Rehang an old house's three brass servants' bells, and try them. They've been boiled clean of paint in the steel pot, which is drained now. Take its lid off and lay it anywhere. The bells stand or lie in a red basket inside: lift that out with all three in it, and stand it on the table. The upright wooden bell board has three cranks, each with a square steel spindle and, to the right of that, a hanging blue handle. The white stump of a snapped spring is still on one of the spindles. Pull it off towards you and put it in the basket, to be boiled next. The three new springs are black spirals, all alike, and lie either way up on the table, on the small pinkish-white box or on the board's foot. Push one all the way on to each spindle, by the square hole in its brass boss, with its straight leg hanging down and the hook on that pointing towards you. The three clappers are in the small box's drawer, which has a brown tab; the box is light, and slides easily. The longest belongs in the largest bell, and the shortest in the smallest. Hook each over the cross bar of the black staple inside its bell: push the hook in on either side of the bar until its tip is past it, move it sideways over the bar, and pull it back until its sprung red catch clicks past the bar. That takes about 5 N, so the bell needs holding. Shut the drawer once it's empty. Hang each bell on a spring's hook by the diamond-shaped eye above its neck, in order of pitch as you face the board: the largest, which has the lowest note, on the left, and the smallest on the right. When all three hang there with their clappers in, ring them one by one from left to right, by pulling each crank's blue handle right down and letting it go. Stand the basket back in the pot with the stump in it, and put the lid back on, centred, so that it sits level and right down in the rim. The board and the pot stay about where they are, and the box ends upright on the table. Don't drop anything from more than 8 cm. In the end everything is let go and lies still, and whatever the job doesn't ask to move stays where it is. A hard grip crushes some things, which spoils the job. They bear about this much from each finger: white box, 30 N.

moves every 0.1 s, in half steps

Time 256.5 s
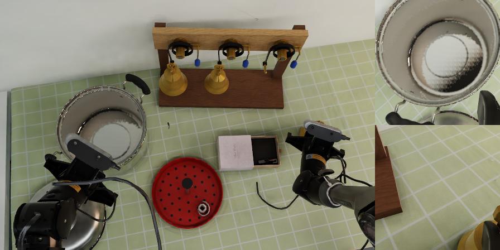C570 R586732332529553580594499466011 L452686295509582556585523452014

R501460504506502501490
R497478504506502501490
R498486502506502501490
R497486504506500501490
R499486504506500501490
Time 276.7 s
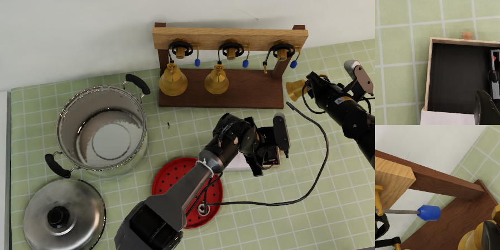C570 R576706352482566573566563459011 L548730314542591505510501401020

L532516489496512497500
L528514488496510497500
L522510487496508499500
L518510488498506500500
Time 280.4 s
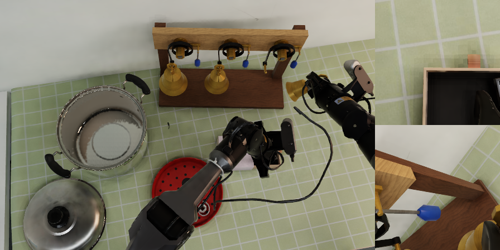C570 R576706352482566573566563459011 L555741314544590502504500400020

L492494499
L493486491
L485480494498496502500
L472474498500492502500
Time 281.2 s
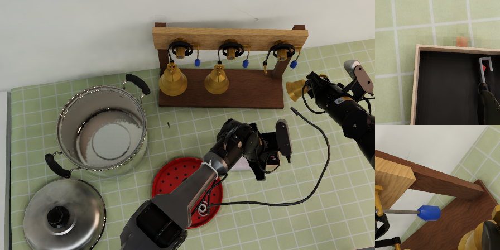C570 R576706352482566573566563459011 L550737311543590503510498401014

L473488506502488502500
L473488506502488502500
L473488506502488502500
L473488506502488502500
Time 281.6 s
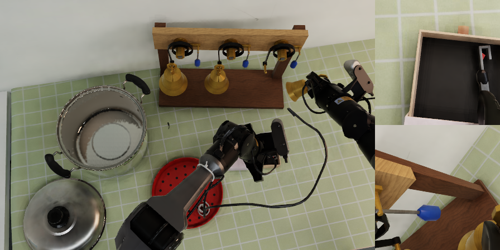C570 R576706352482566573566563459011 L548736311542591505515498401014

L475488506502490502500
L479490507502492502500
L485492508502494502500
L487494508
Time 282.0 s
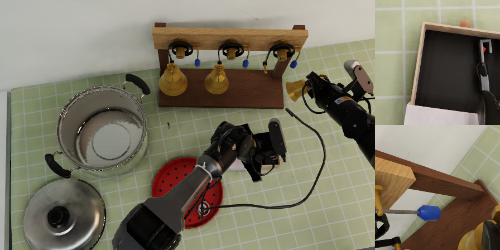C570 R576706352482566573566563459011 L547735311542591506517498401014

L487496506
L487496506
L489494506
L491494507
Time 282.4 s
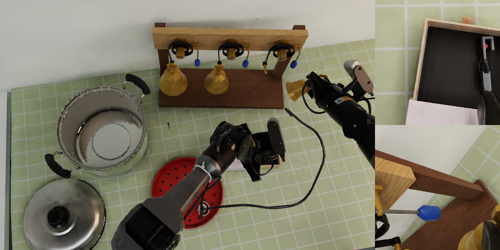C570 R576706352482566573566563459011 L546734311541591507518499402014

L493498503
L496500501
hold
hold
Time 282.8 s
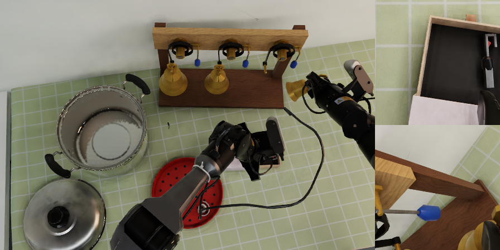C570 R576706352482566573566563459011 L545734312541591507519499402014

hold
L508506497499496508500
L515512494496492514500
L517518494496492516500
L518530487494496513500
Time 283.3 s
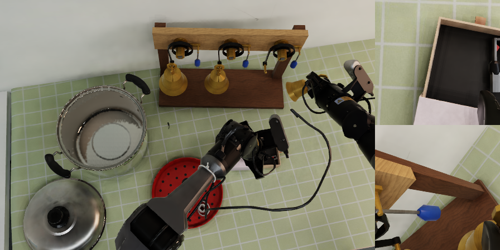C570 R576706352482566573566563459011 L546735313536593509524501403014

L516536488495498509500
L515536492495500505500
L515534494
L515532494
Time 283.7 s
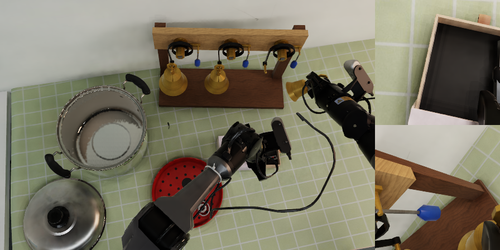C570 R576706352482566573566563459011 L548739313533594508525500403014

L513522494
L511514494
L509512493
L509510493
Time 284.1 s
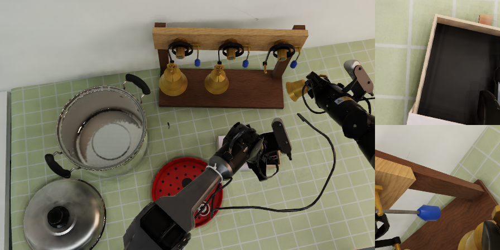C570 R576706352482566573566563459011 L548740313533594508525500403014

L509512493
L507512493
L507510495500502500486
L505510495498502500486
L501510496
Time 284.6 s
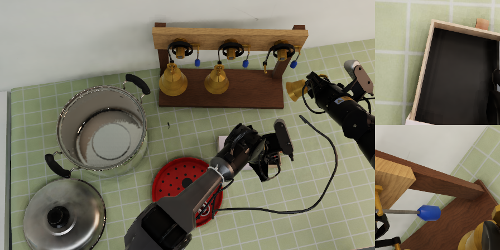C570 R576706352482566573566563459011 L549740312534594509524500403000

L497510495
L498508498
L498508498
L496508497
L496508497
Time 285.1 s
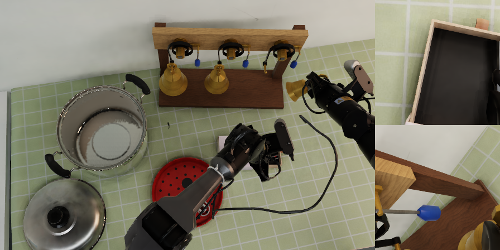C570 R576706352482566573566563459011 L550740313534594508524500403000

R479486493500492502490 L494488497
R458474486499484504490 L494468497
R437462477501476504490 L494458497
R422450468501470506490 L496448499
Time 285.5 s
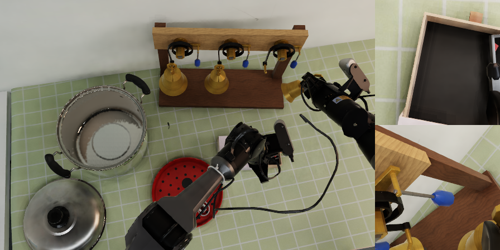C570 R571704350476566571568564464011 L549740311532595505523497403000

R430452469501472506490 L499444506
R441458473501476506490 L497444522518494490500
R447462474501478506490 L489446533529492484500
R462472480501486504490 L485442546540490478500
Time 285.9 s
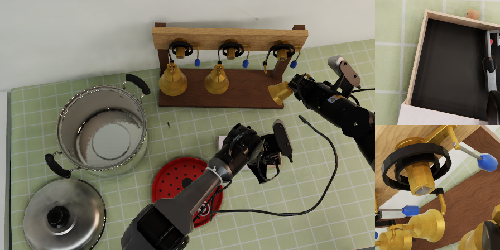C570 R562698347466565568571565473011 L547737311534594509525501403000

R478480487501492504490 L486438555547488471500
R485486492 L483436562551488469500
R489490492 L480438566553488467500
R491490493 L480438564553486467500
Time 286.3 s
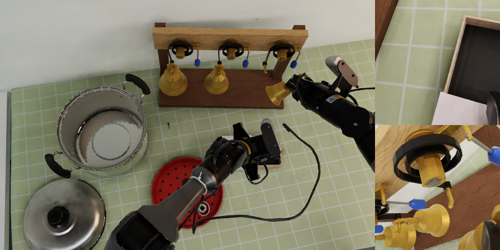C570 R561697347464565567571566474011 L544735318544584532531519407000

R491490493 L479438562551486467500
R493492495 L484434556553484469500
R495494495 L486430553552482473500
R498498498 L487428549552478475500
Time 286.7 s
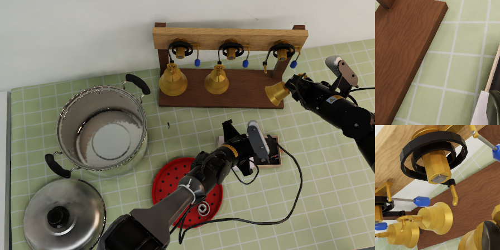C570 R560696346463564567570567475011 L540733325551567554541536416000

L487426547552476479500
L488426541553474482500
L490424537551472485500
L491424535551470485500
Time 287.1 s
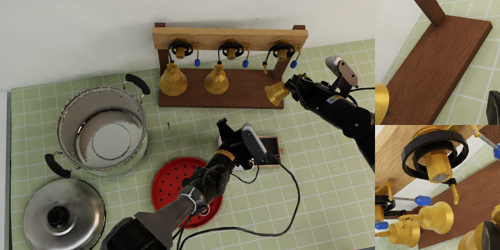C570 R560696346463564567570567475011 L539727331546548575554552434000

L489430533548470487500
L488436529546470487500
L488436525546470489500
L491436521544472488500
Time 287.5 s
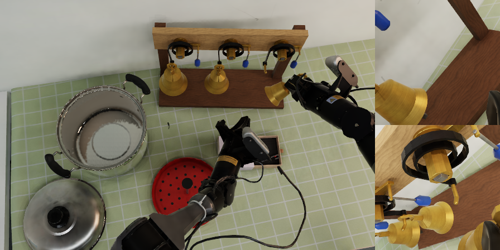C570 R560696346463564567570567475011 L537723335535527590564563456000

L493434519540474490500
L498438516530482490500
L504440513520490491500
L508442511513494492500
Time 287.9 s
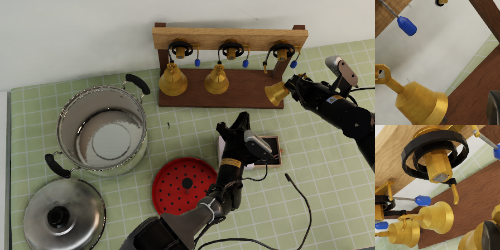C570 R560696346463564567570567475011 L536720337527516595568566469000

L515444510511498492500
L517446509511498492500
L517448507509498493500
L513452506509498493500
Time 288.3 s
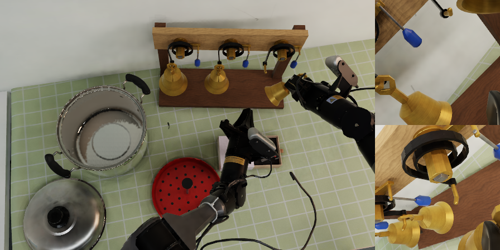C570 R560696346463564567570567475011 L538717338526514596569566472000

L510456503507500493500
L508460503507500493500
L508462501507500493500
L506462501507500493500
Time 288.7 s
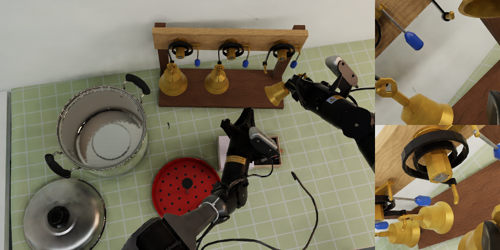C570 R560696346463564567570567475011 L538716339526514596569566472000

L506462501507500493500
L504466503505500495500
L502470502505500495500
L500476502
